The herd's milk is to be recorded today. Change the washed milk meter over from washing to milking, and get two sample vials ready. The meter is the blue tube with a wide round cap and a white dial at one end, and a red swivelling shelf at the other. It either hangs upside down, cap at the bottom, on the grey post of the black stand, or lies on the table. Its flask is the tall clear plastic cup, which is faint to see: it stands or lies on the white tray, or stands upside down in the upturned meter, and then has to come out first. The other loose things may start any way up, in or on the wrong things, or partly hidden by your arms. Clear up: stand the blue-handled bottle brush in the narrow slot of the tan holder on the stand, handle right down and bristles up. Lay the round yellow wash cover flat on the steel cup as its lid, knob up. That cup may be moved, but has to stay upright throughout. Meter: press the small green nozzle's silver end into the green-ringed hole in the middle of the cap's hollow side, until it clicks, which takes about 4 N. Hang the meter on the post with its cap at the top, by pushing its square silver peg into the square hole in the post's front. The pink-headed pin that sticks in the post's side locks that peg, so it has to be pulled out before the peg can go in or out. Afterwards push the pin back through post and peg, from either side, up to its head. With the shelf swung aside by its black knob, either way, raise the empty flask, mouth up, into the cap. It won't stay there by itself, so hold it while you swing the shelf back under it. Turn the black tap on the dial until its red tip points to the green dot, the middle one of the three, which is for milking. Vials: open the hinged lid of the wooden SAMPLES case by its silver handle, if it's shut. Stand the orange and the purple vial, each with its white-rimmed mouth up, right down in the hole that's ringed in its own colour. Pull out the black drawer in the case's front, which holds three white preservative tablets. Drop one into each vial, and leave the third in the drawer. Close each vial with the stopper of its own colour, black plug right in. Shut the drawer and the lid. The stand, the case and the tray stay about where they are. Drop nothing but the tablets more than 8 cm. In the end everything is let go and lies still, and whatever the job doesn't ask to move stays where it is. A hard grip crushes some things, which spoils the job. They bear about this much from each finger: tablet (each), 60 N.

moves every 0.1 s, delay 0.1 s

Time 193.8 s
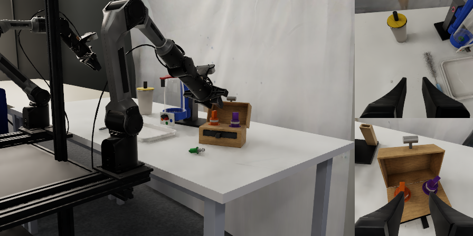C512 R535553559554565553577487437040 L417527637552575541559503419025

R526485513488494516510
R517480528494486515508
R511476538498481513500
R504480539501482508500
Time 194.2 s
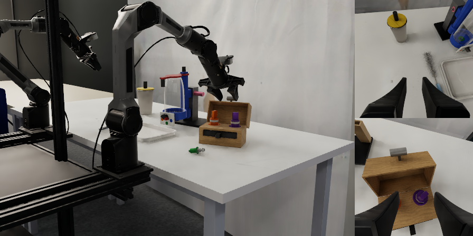C512 R546547565541578548582492444055 L417527637552575541559503419025

R500486533503485505500
R499491525503489503500
R499493521503491503500
R499495513502494502500
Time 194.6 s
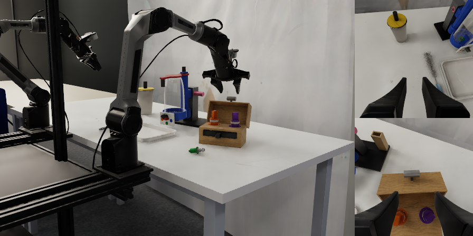C512 R548543575528578556590498457056 L417527637552575541559503419025

R499499510501496501500
R500502509
R500503510
R499502511501498501500
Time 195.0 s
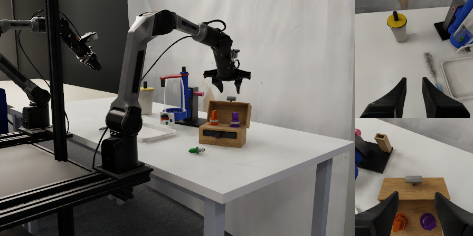C512 R548544578526578557591499460056 L417527637552575541559503419025

R499501511
R499501511502498500500
R498500511502498500500
R498498509502498500500
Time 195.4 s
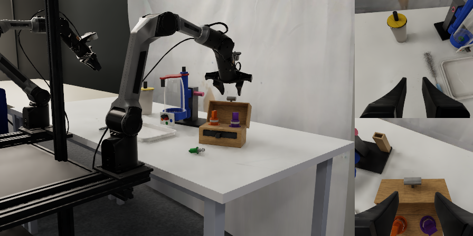C512 R549546579525578557591500460056 L417527637552575541559503419025

R498496508
R497495506
R497496506
R497496506
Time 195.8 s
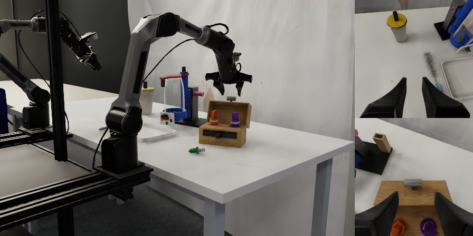C512 R550546580525578558592501460056 L417527637552575541559503419025

R497496505
R497496505
R497496505
R497496505
R497496505
R497497505
R497498503
R498499502
hold
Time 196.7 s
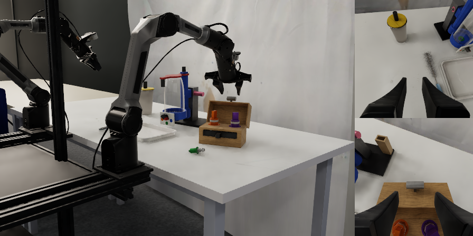C512 R549545581524577559592501461056 L417527637552575541559503419025

hold
R500501503
R500504506
R502508510
R503512513
R505514515
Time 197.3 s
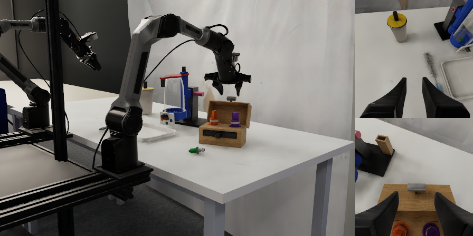C512 R549547583524577559592501462056 L417527637552575541559503419025

R506515515
R506513512
R505511510
R503506506
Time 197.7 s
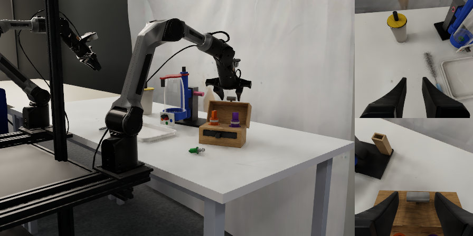C512 R551552588523578558593500462056 L417527637552575541559503419025

R502501503
R501499501501500500460
R501499501501500500460
R501499501501500500460
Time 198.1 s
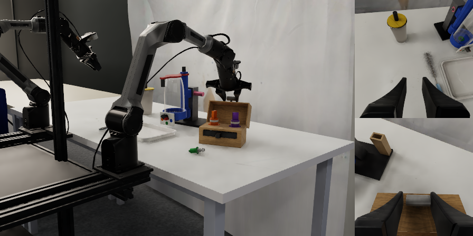C512 R551554589524578559593501462038 L417527637552575541559503419025

R501499500500500500467
R500499501500500500467
R500500501500500500467
R499496496
R497493491499500500490
R493489482497500501490
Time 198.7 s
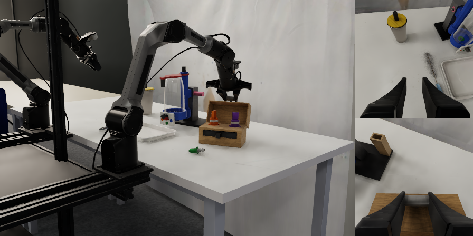C512 R551553589524577559593501462034 L417527637552575541559503419025

R488484474496500502490
R485484466494500502490
R483487462494500503490
R482493460493500503490
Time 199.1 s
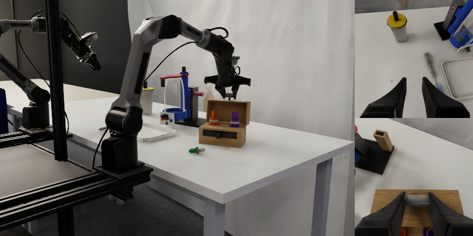C512 R548549582523579556592501462034 L417527637552575541559503419025

R482498459493500503490
R482504459493500503490
R482509459493499503490
R482515459493499503490
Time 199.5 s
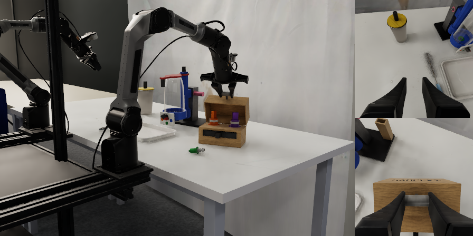C512 R544547570522583552592500461034 L417527637552575541559503419025

R483520460492499503490
R484526463492499503490
R485530465492499503490
R489524476494499503490
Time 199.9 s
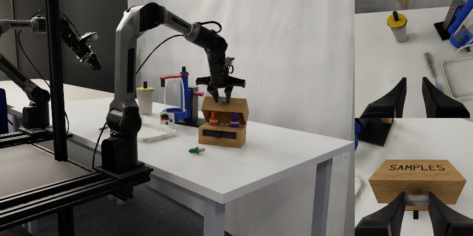C512 R539550559520586548592500461034 L417527637552575541559503419025

R491526480494499503490
R492527482494499502490
R492529482494499502490
R494524487495499502490
